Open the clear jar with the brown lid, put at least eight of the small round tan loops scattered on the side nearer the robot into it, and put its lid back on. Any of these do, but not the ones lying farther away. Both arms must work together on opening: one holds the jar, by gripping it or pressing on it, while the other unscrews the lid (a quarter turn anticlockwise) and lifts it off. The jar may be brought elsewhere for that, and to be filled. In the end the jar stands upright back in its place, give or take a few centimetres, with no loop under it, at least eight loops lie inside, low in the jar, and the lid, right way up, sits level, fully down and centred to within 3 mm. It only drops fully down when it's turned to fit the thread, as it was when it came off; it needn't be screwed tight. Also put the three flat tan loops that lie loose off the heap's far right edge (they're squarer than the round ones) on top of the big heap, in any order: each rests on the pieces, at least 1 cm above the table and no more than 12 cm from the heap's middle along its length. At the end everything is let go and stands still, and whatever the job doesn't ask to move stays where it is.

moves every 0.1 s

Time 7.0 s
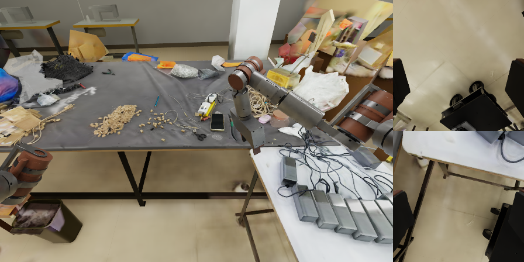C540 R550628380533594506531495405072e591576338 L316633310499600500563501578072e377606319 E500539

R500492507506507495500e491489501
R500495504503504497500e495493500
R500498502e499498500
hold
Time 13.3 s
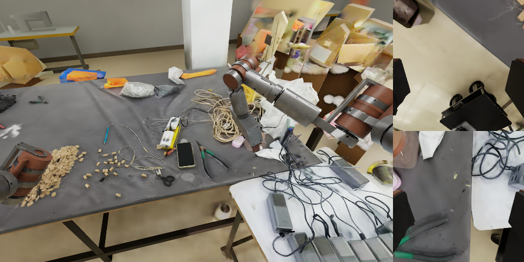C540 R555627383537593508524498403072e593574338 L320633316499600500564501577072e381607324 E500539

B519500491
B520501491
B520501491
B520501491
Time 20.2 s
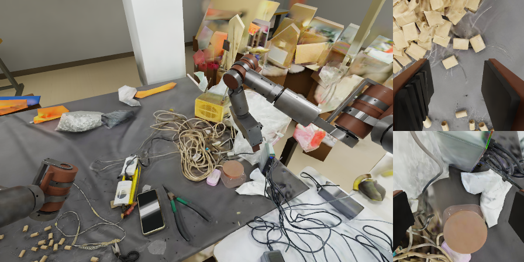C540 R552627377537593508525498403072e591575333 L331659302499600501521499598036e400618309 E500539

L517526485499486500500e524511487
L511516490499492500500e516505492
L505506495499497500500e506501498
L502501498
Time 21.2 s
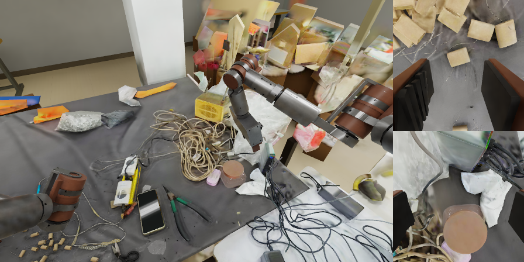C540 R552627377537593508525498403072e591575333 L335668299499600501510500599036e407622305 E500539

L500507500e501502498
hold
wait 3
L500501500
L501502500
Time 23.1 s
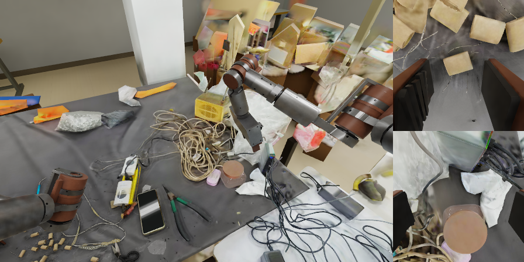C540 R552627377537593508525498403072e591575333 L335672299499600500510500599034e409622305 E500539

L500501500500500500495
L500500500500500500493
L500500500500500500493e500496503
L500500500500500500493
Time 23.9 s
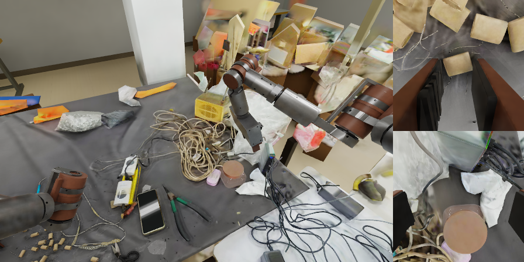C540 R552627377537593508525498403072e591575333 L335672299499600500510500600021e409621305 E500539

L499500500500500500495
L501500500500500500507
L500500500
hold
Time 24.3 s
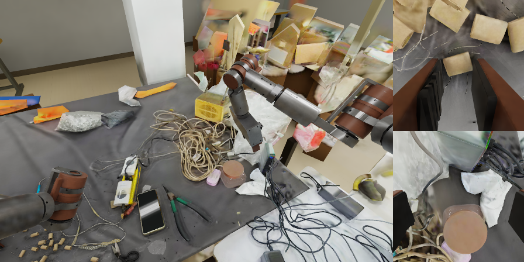C540 R552627377537593508525498403072e591575333 L335672299499600500510500600021e409621305 E500539

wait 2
L500494500
L500488500
L500486500
L499486500
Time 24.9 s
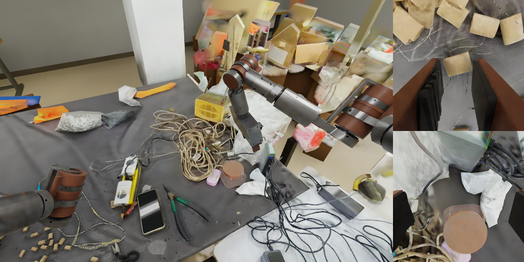C540 R552627377537593508525498403072e591575333 L335667299499600500510500599021e408620307 E500539

L499487501
L499487501
L500488500e497490509
L500494500e499492507
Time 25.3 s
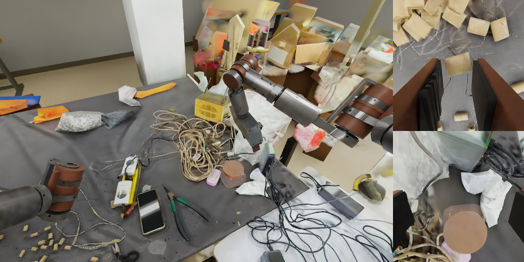C540 R552627377537593508525498403072e591575333 L335662299499600500510500599021e407617309 E500539

hold
hold
hold
L498500500500502500500e497500501
L492500499500506500500e491501501
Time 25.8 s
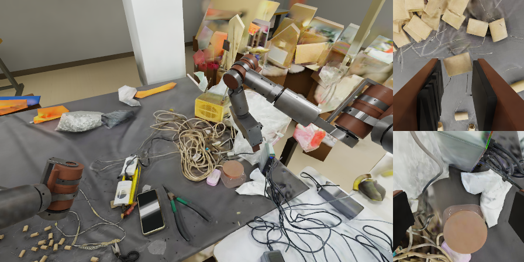C540 R552627377537593508525498403072e591575333 L334662299499600500513500599021e406617310 E500539

L486500498500511500500e484501502
L480501497500515500500e479502502
L476501497500518500500e474502501
L473500496499520500500e472502501
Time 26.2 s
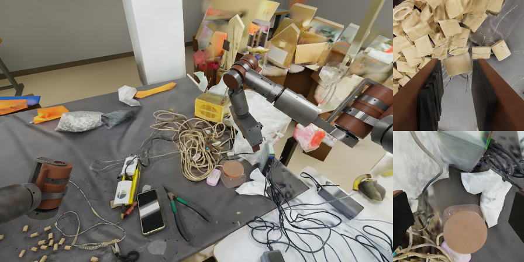C540 R552627377537593508525498403072e591575333 L325662298499600500538500593021e397617310 E500539

L472499494499521500500e470501500
L473499494500521500500e471500499
L475498494501519500500e473500499
L478498495500516500500e477499498
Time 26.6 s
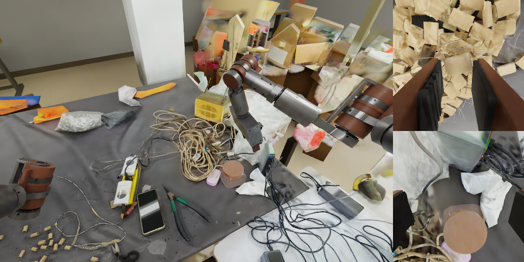C540 R552627377537593508525498403072e591575333 L316662295499600500563500578021e386617310 E500539

L483498496500512500500e483499499
L490499497500507500500e490499499
L497500498e497500499
hold
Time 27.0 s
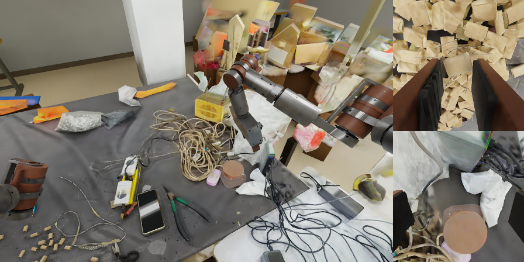C540 R552627377537593508525498403072e591575333 L311661294499600500571500570021e381617309 E500539

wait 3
L500502500
L500505500
L500505500
L500505500
L500504500
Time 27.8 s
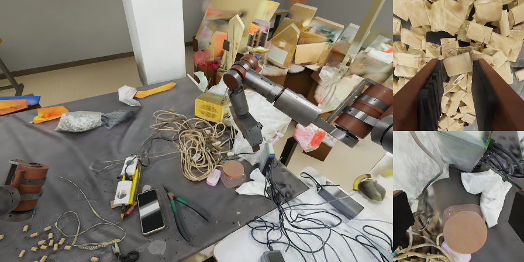C540 R552627377537593508525498403072e591575333 L311663294499600500572500570021e382618309 E500539

L500503500
L500502500
L501501500500499500514
L500500500500500500506
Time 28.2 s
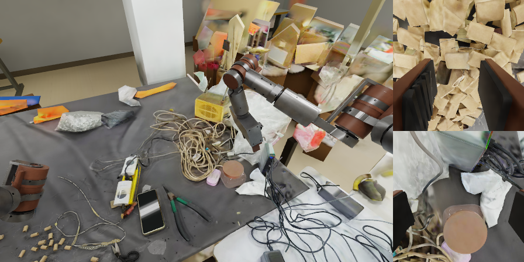C540 R552627377537593508525498403072e591575333 L311664294499600500571500570029e382618309 E500539

L500500500500500500495
hold
hold
hold
hold
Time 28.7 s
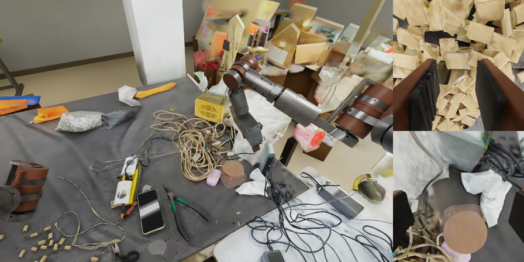C540 R552627377537593508525498403072e591575333 L311664294499600500571500570026e382618309 E500539

L500494500500500500509
L500488500500500500509
L499491500
L499497501
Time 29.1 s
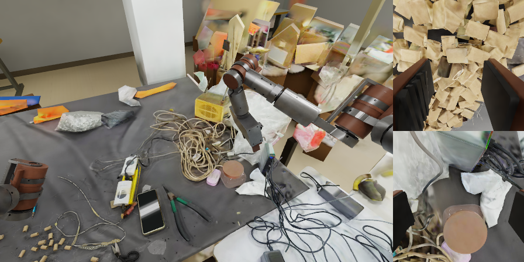C540 R552627377537593508525498403072e591575333 L311661294499600500571500570035e382617309 E500539

hold
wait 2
L504502503500504500500e505500501
L514504514500516500500e517500502
L525507525500528499500e530499504
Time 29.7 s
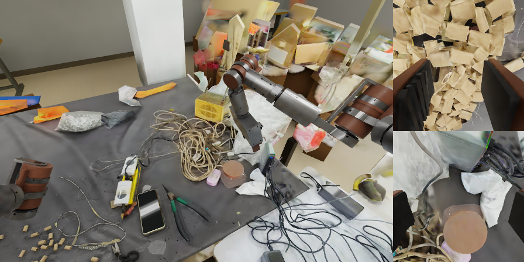C540 R552627377537593508525498403072e591575333 L315663298500600500583500556035e386617310 E500539

L532508532500535499500e538497504
L535506534500536500500e541496503
L531503529500530500500e536495502
L521502519501519500500e522496501
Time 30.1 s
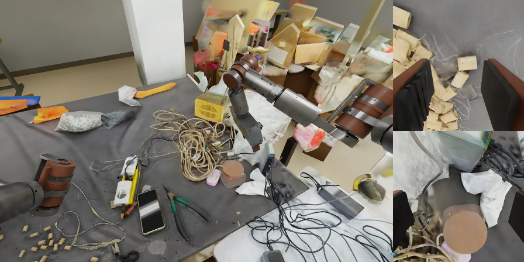C540 R552627377537593508525498403072e591575333 L327665311500600500599500512035e400615312 E500539

L509501508501507500500e509499500
L502500501
hold
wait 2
L499504500e500502499
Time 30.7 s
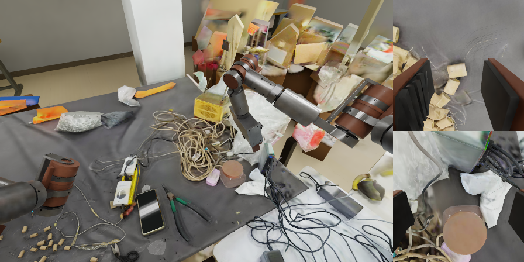C540 R552627377537593508525498403072e591575333 L328665312499600501600500508035e403615311 E500539

L498512500e500505496
L499513500e501505496
L500507499e500502498
hold
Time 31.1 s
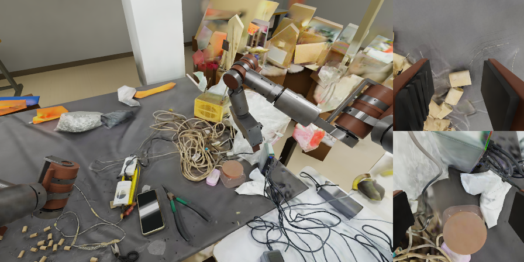C540 R552627377537593508525498403072e591575333 L328668312499600501600501508035e403616310 E500539

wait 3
L500501500
L501502500
L501503500
L500503499
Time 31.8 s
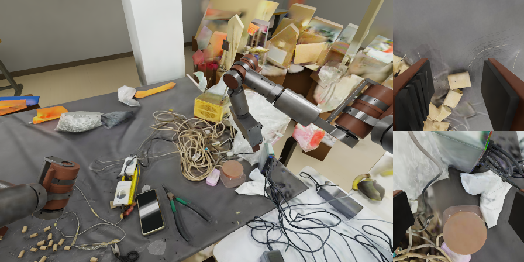C540 R552627377537593508525498403072e591575333 L328669312499600501600501508035e403617310 E500539

L501502499
L501502500
L500503500
L500503500
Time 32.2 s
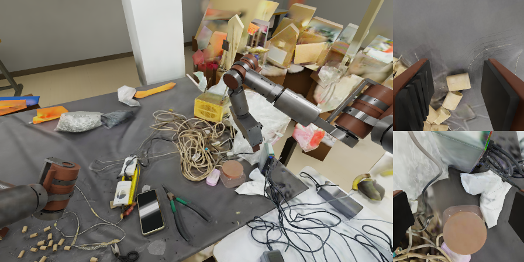C540 R552627377537593508525498403072e591575333 L328670312499600501600501508035e403617310 E500539

L500502500
L500502500
L500502500
L500502500
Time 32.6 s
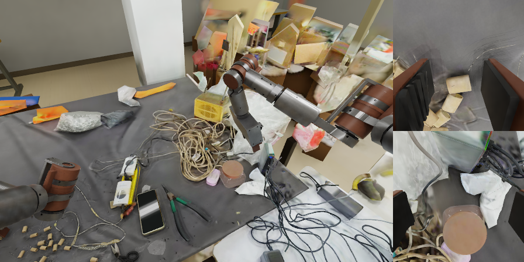C540 R552627377537593508525498403072e591575333 L328671312499600501600501508035e403617310 E500539

L500503500
L500503500
L501501500500500500495
L500500500500500500495
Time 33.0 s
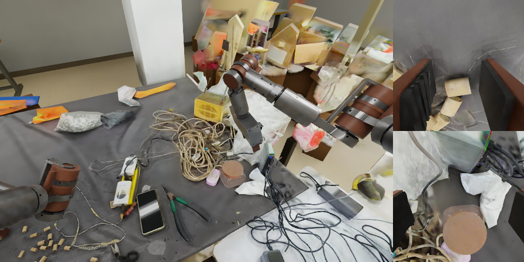C540 R552627377537593508525498403072e591575333 L328672312499600501600501508032e404618309 E500539

L500500500500500500493
L500500500500500500493
L500500500500500500493
L500500500500500500493
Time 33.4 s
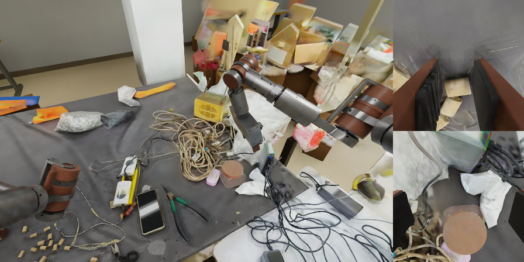C540 R552627377537593508525498403072e591575333 L328672312499600501600500508021e404618309 E500539

L500500500500500500493
L500500500500500500493
L500500500500500500493
L500500500500500500495
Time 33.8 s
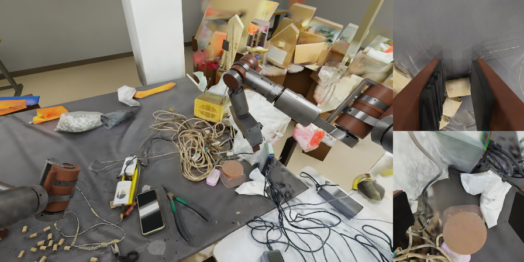C540 R552627377537593508525498403072e591575333 L328672312499600501600500508019e404618309 E500539

L500500500500500500507
hold
hold
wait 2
L500494500
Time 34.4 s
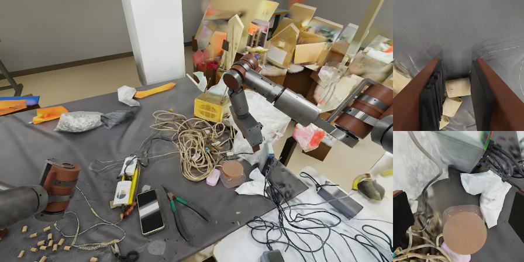C540 R552627377537593508525498403072e591575333 L328672312500600501600500508019e403617309 E500539

L500488500
L500487500
L499486500
L499486500
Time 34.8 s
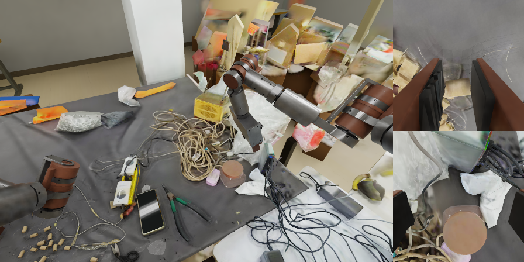C540 R552627377537593508525498403072e591575333 L329666312500600500600500508019e403616311 E500539

L500486501
L500487501
L500493500
L499499500
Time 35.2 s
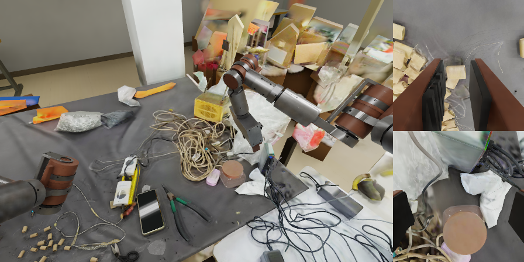C540 R552627377537593508525498403072e591575333 L328662312500600501600500509017e402614312 E500539

L500500500500500500507
hold
L497501496500502500507e496502499
L500500500500500500500
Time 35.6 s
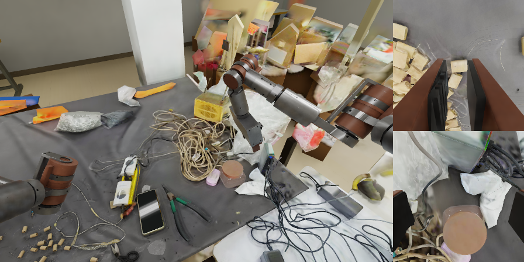C540 R552627377537593508525498403072e591575333 L328662311500600501600500507013e401614312 E500539

L500500500500500500507
hold
L499500499500500500507
hold
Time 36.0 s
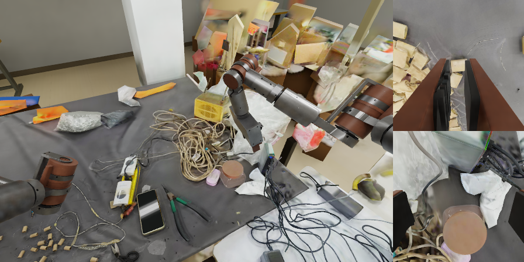C540 R552627377537593508525498403072e591575333 L328662311500600501600500507009e401614312 E500539

L500500500500500500507
hold
L500500500500500500507
hold
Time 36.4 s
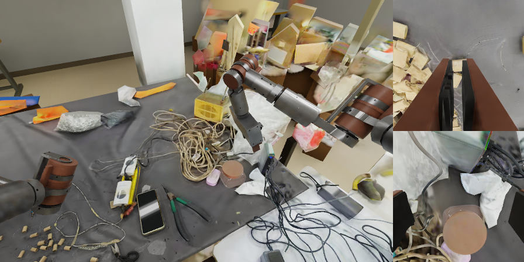C540 R552627377537593508525498403072e591575333 L328662311500600501600500507006e401614312 E500539

L500500500500500500507
hold
L500500500500500500507
hold
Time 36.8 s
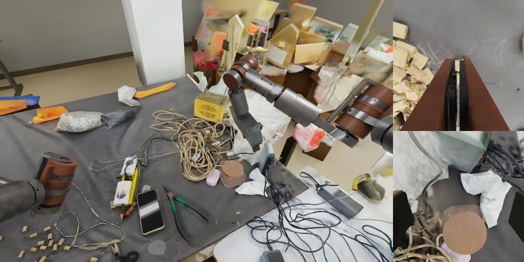C540 R552627377537593508525498403072e591575333 L328662311500600501600500507002e401614312 E500539

L500500500500500500507
hold
L500500500500500500507
hold
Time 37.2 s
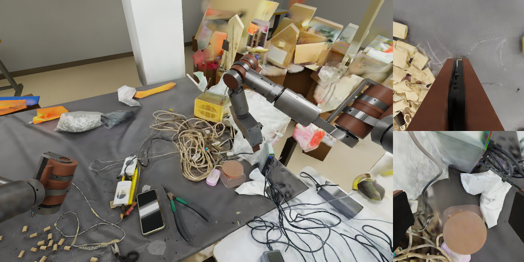C540 R552627377537593508525498403072e591575333 L328662311500600501600500507000e401614312 E500539

L500500500500500500533
L500500500500500500533
L500500500500500500514
hold
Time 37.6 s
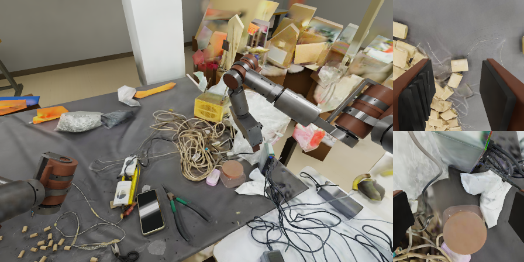C540 R552627377537593508525498403072e591575333 L328662311500600501600500507033e401614312 E500539

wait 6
L501503499500498500500e501502499
L502508497500493500500e503504496
L501508496500492500500e503504496
L501504497499497500500e501502498
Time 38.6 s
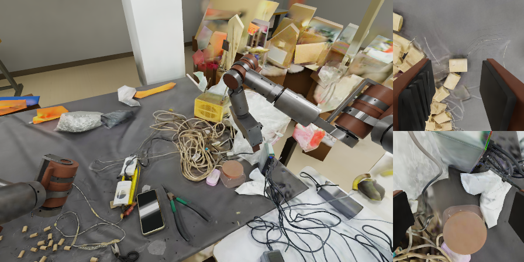C540 R552627377537593508525498403072e591575333 L328664310500600501599500515033e402615311 E500539

hold
hold
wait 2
L500505500e501502499
L500513500e502505496
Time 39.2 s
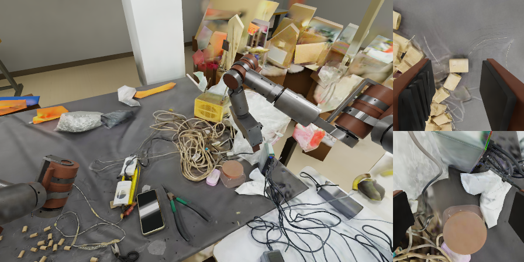C540 R552627377537593508525498403072e591575333 L328665310499600500599501515033e402616311 E500539

L500514500e502505495
L500507500e501502498
hold
hold
